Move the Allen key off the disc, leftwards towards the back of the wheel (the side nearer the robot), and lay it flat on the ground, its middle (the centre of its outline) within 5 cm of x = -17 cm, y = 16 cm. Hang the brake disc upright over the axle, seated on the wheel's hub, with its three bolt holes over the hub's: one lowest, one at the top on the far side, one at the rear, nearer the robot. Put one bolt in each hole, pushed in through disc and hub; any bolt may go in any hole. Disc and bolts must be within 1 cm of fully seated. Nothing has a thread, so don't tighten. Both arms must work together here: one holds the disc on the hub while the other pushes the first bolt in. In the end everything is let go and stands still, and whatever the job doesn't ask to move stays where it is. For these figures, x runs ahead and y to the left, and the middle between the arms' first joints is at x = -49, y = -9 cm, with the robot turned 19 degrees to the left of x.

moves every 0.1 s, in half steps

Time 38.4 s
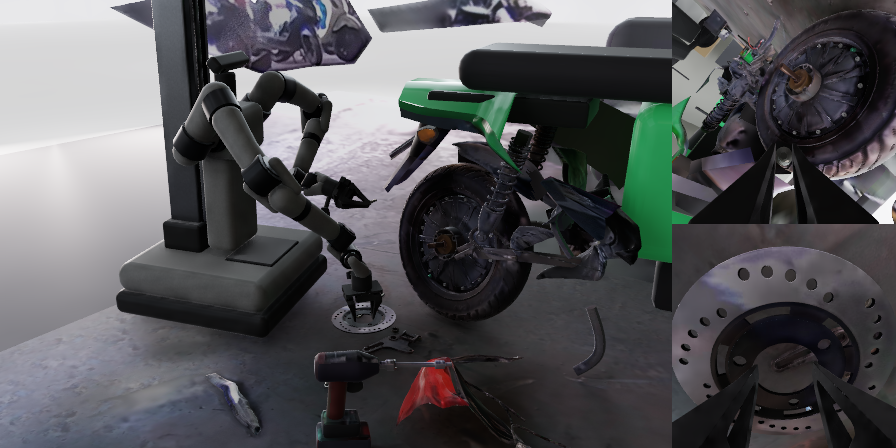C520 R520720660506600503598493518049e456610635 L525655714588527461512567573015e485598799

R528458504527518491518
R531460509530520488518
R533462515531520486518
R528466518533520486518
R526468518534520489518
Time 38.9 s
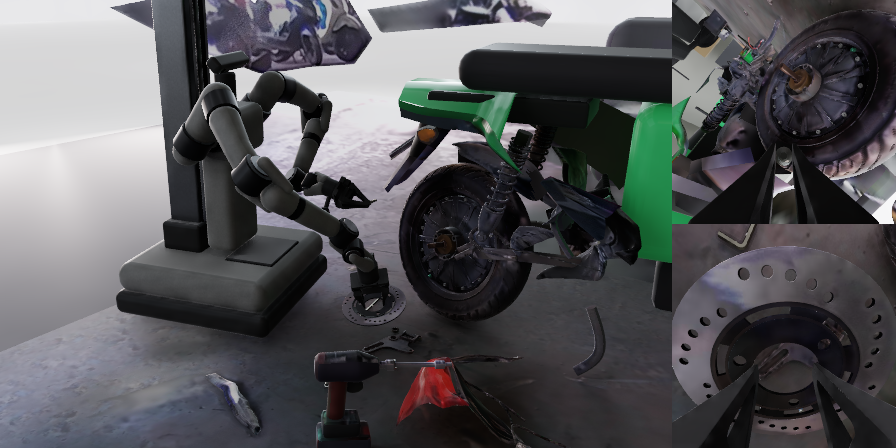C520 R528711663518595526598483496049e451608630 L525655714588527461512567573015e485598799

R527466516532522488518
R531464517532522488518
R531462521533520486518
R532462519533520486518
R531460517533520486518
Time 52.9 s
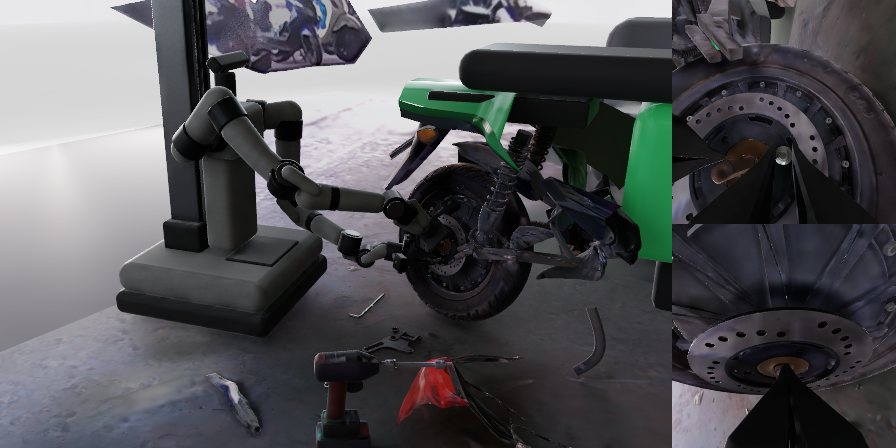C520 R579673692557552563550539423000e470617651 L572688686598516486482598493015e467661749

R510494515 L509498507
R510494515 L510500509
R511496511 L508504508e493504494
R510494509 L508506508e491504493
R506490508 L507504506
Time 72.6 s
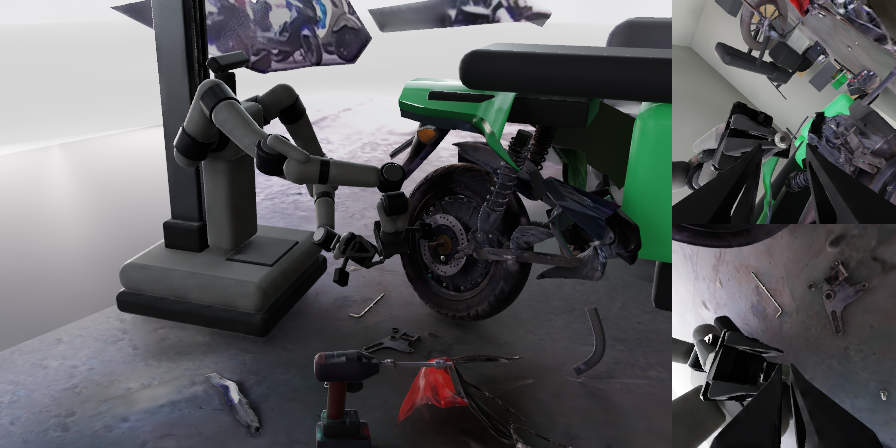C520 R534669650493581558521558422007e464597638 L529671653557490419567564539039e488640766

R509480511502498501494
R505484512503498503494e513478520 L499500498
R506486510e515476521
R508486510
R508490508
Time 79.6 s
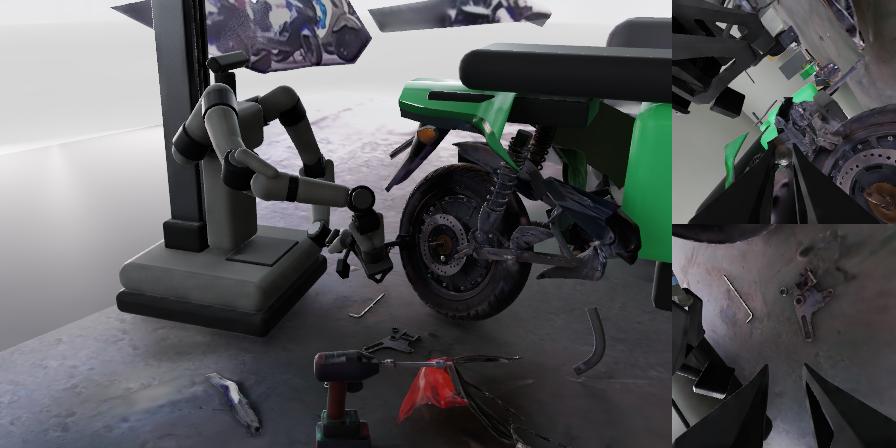C520 R526681640514585550533544417031e444603622 L536670662575498434542579545015e485642769

R457558453492508483500 L524506532493480517500
R456556455492508483500 L524508532493480517500
R456554457492506483500 L526508534495478519500
R455554459492506483500 L524508534495480519500
R455556459490506485500 L524506532493480519500
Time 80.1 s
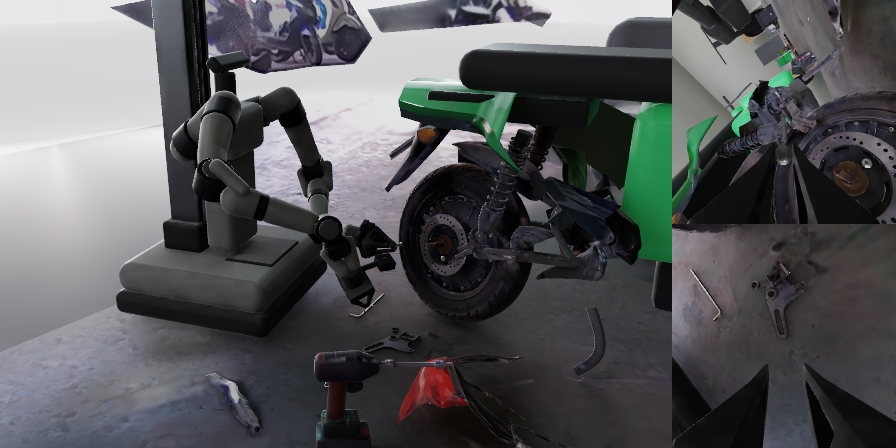C520 R518694629532584543537531412031e429607616 L542670668585506447522586545015e484643770

R453558460492506485500 L525510536493480519500
R452558462492506485500 L522510533493480519500
R451560459490506485500 L522510533495480519500
R451560459490504485500 L523508531495480519500
R452558462490504485500 L523506531493480519500
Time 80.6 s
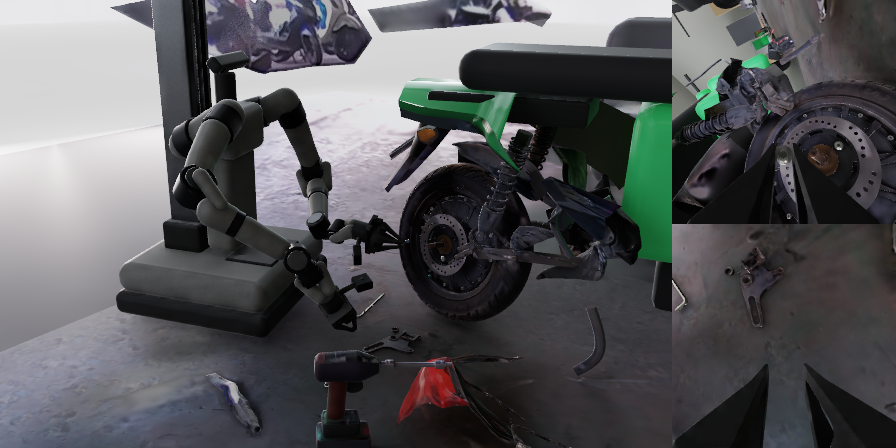C520 R510706622548580536539518410031e419611615 L548670676591516462501591541015e483644771

R451560459490504485500 L522508533493480519500
R451562453490506485500 L521508531493480519500
R448562455489506487500 L521508531493480519500
R454556456490506485500 L521508531493480519500e509494496
R456556457490506483500 L519506528493480519500e510492494
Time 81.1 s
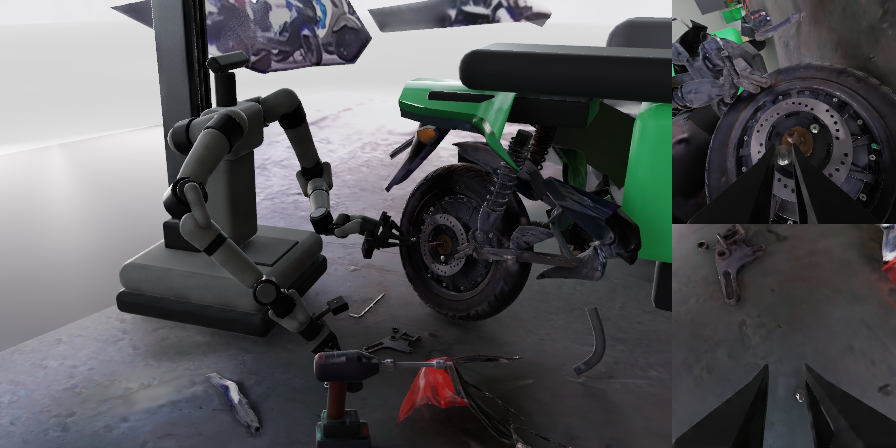C520 R500719612561573529538505408031e413618616 L553673684593529477480592534015e483644771

R455558459490506483500 L520504526493482519500
R469540479496504493500 L527498528491482518500
R487518501 L535502537493478519500
L535506537496484513500
R503496497 L530506527498494508500
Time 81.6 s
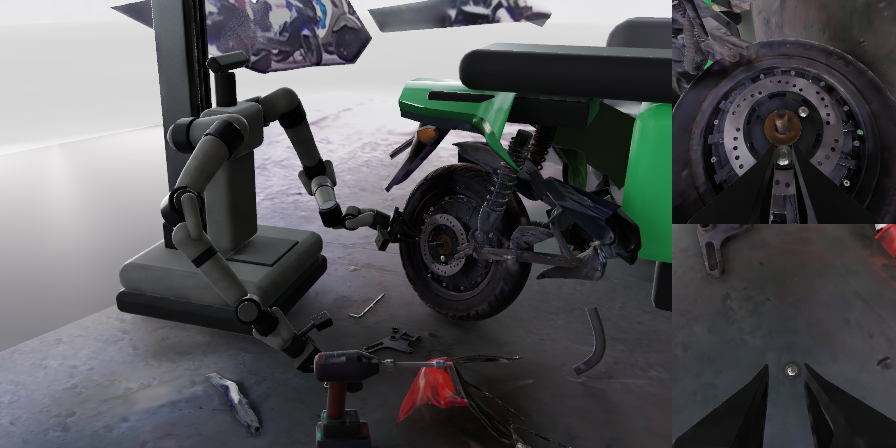C520 R494727609565571526536501407031e411624618 L561673692591540489463590524015e485644770

R504496495 L525508523
R504496495 L518508517499498502500
R503496497 L513508514
L509510511
L509508511
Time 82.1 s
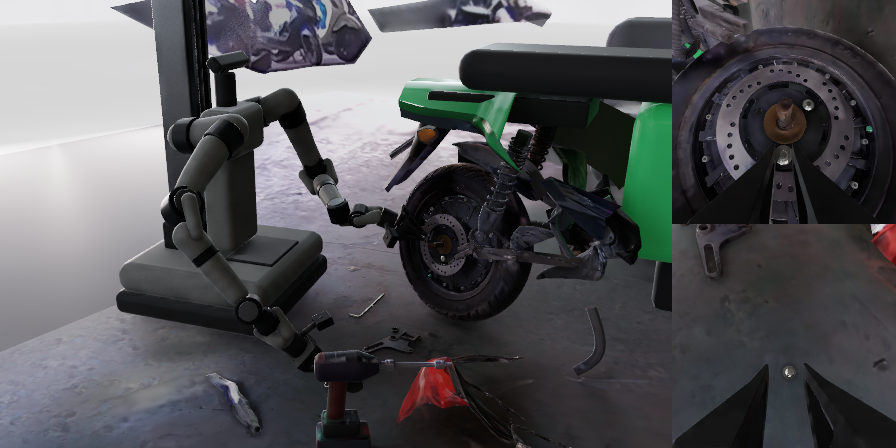C520 R495726608566571525536500407031e411624618 L565673696591541490462589523015e485643772

L508508508
L507506506
L506506508
L506508508
L508508508
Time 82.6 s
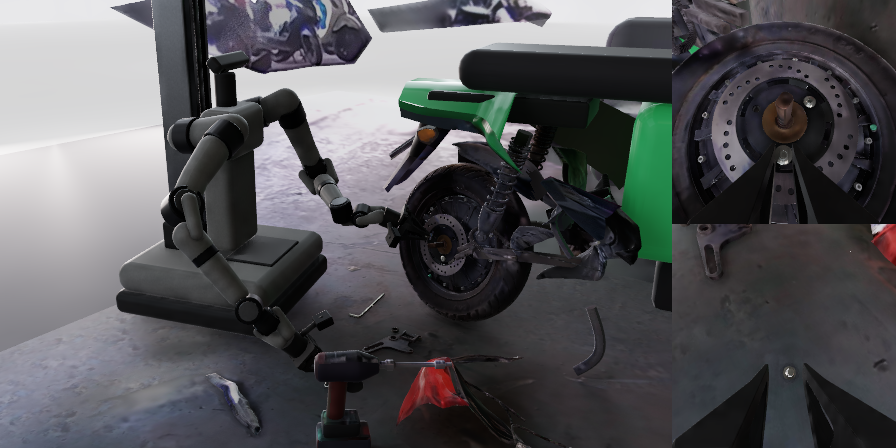C520 R495726608566571525536500407031e411624618 L567674697591541490462590523015e485643773

L505506505
L502506507
L501506504
L501506502
L499504502
L499504502
L499504502
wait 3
R505518497 L501506502
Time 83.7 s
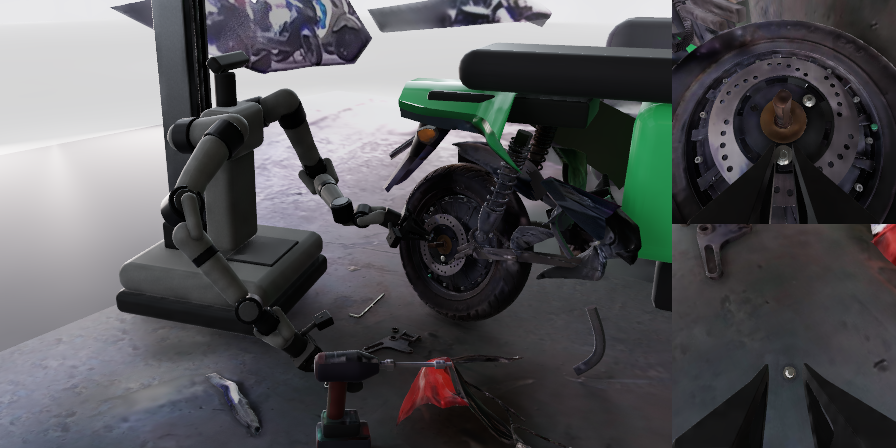C520 R495726608566571525536500407031e412624618 L568674697590541489462589523015e484643773

R509532496 L503512505
R506534500 L504512507
R500530508 L504508507
R495530509 L507504506
R492528508 L507502506
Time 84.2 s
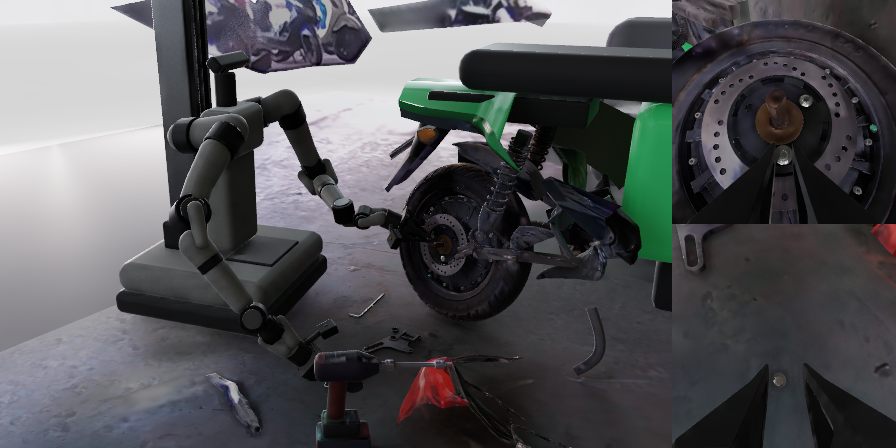C520 R498732606566571524535499406031e415630621 L569676698590541489462590523015e484644774

R493524509 L507502506
R494516507 L503504505
R494510507 L505502505
R494508507 L507504506
R493508504 L509502507
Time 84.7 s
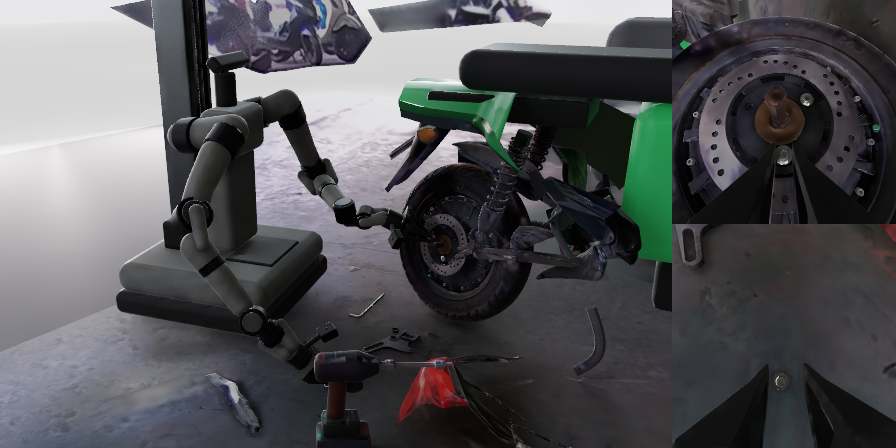C520 R498733606566571524535499407031e415631622 L569676699590541489462590523015e484644774

R495506505 L506502508
R498502501500500500470 L505502505
R500500500500500500470 L507502506
R500500500500500500485 L507502506
R500500500500500500494 L506504508
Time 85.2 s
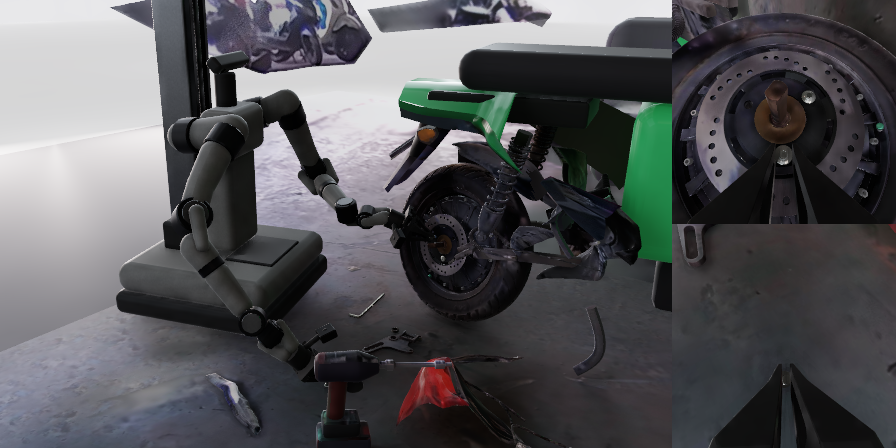C520 R497734607566571525536499407007e415632622 L571676700590541489462590523015e484644774

R500500500500500500494 L505504505
R500500500500500500494 L503504505
hold
hold
R503472505501500502494 L503502503
R508442510503498505494 L505502505
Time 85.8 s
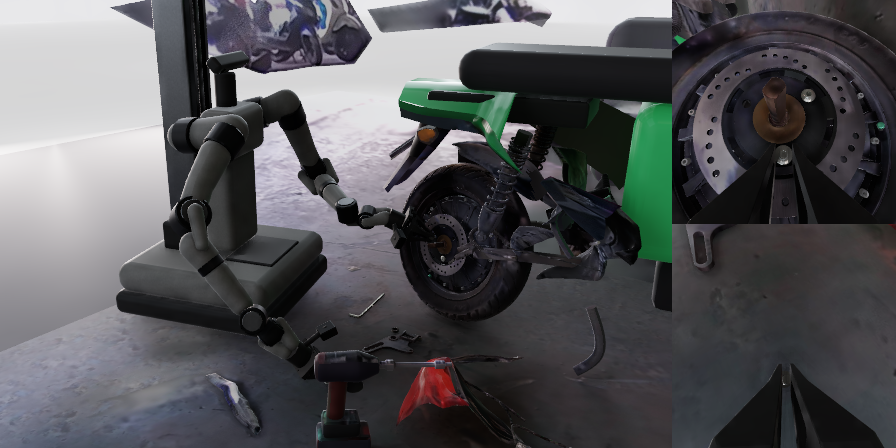C520 R497732611564571528537503407007e415629621 L571676700590541489462589523015e484644774

R507428504500500506494 L505502505
R522424494499502510494 L505500505
R529430506504500516494 L505500504
R534434526506498516494 L507500506
R522458519504498509494 L503500503
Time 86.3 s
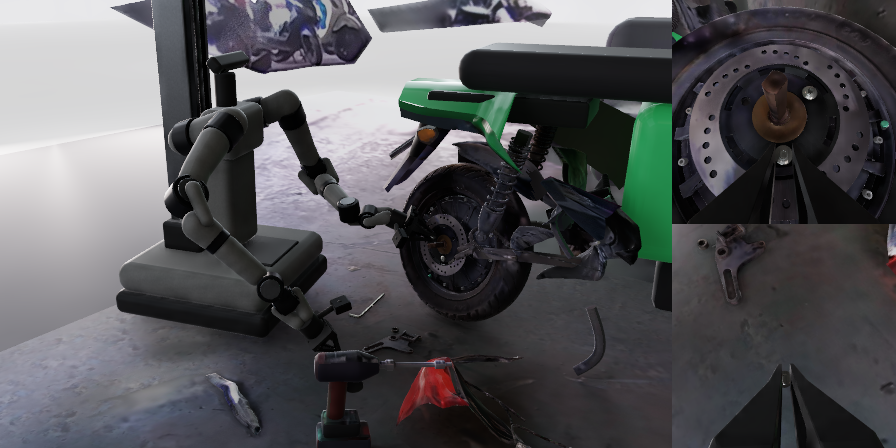C520 R503716615557576531538509408007e415616616 L572676701590541489462589523015e484644775

R520460516505498512494
R522456525509500521494
R536442541511496520494
R539450525506498508494
R534454528506498510494
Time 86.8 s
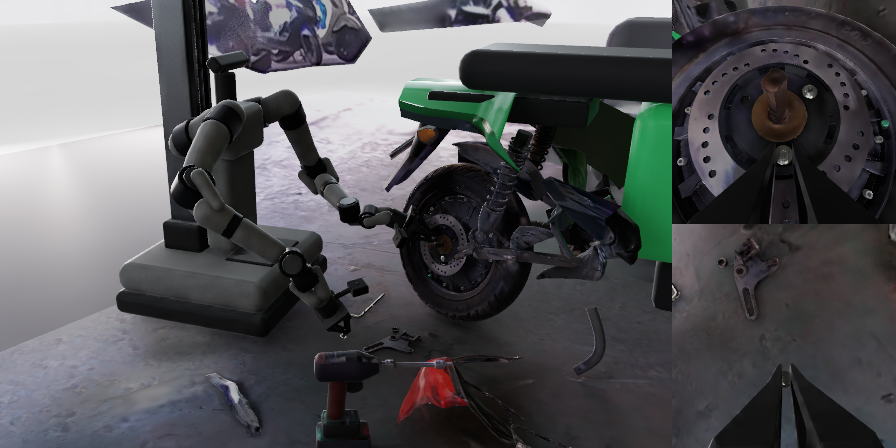C520 R508707620545582535537519409007e420610615 L573676702590541490462589523015e484644775

R530452535509498519494
R538442550513496520494
R538450535508496508494
R534454528506496510494
R528452535509498519494
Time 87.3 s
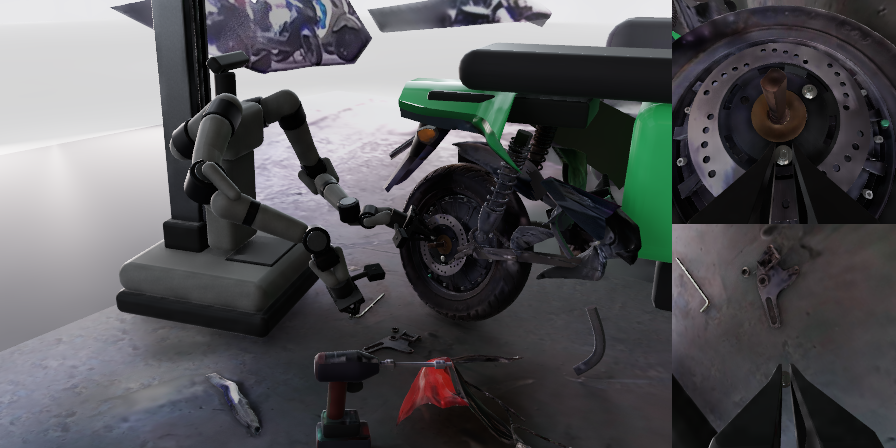C520 R513698628530585542535531412007e427608616 L573676702590541490462589523015e484644775

R538444544511496520494
R537450531508496508494
R534454528506498510494
R529454531507498521494
R536444541509496521494
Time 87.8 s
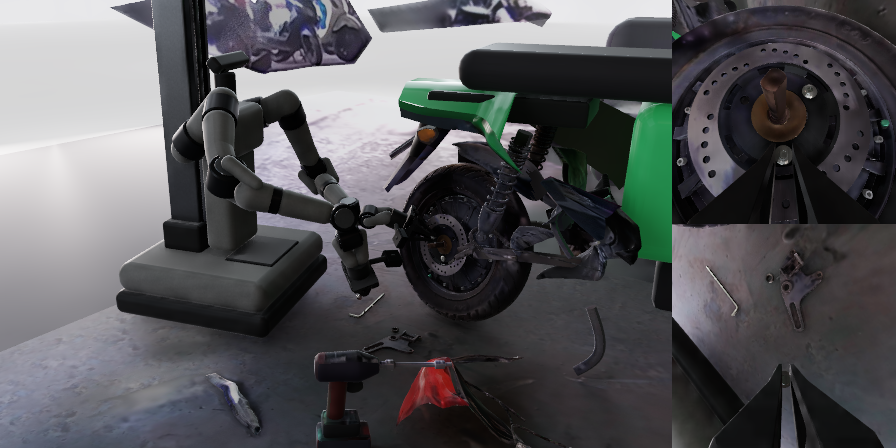C520 R520687636516585549531543415007e439605620 L573676702590541490462589523015e484644775

R537450533506496508494
R531454529506498510494
R526454528507498521494
R532450536507496521494
R535450537506494508494
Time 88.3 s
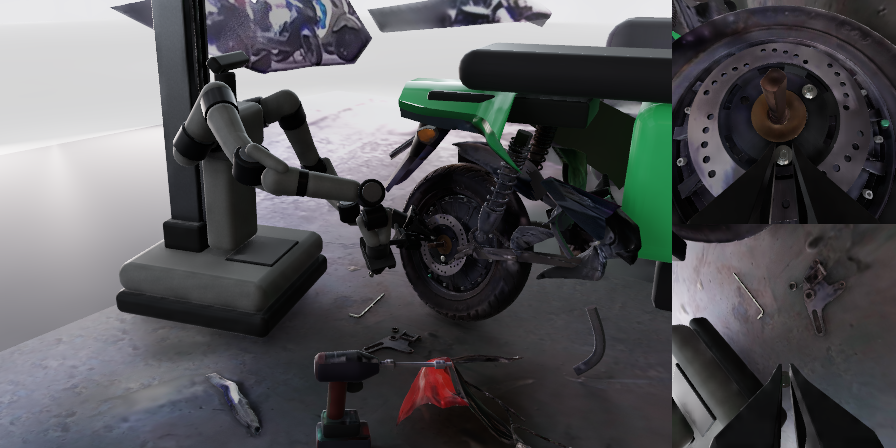C520 R528677643505584555526552419007e452601627 L573676702590541490462589523015e484644775

R525462530506496510494
R514472518503498513494
R512474516501500511494
R518470524502498507494
R514476516502498507494
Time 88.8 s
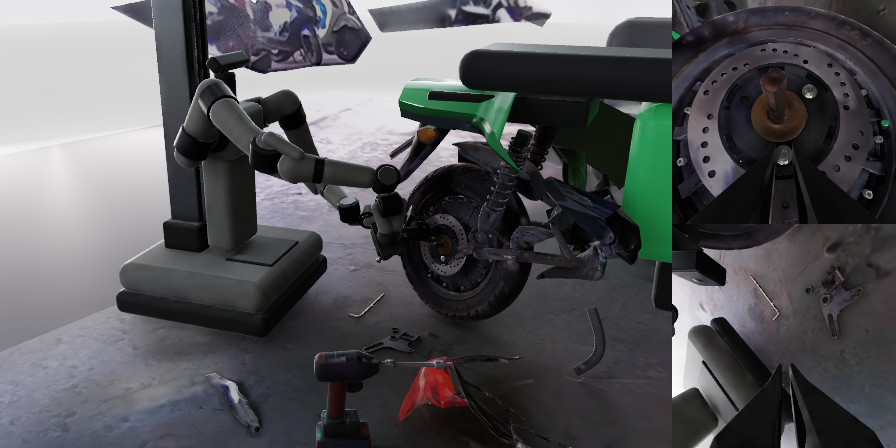C520 R533669649497581559524558422007e461595635 L573676702590541490462589523015e484644775

R508484510500500506494
R506486508501500504494
R505488505
R505490504499498504494
R505490504e518482526
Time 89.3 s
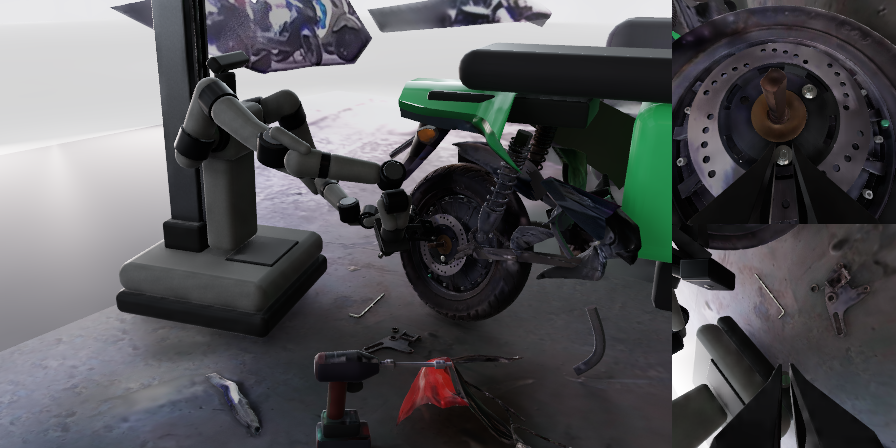C520 R534668650493580559522559422007e465593639 L573676702590541490462589523015e484644775

R506486508501500502494
R509482511
R505488505
R504494501
R502494499e506494510
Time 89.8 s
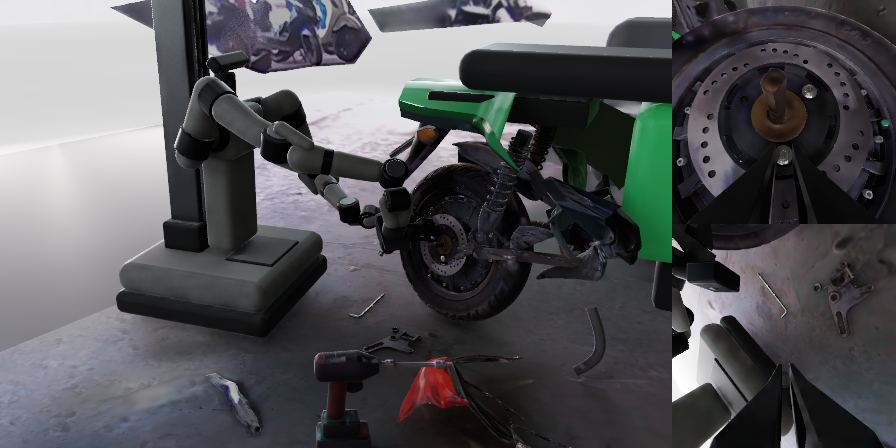C520 R534667651492580560521560423007e467591642 L573676702590541490462589523015e484644775

R502494499
R501492502
R501496502
hold
hold
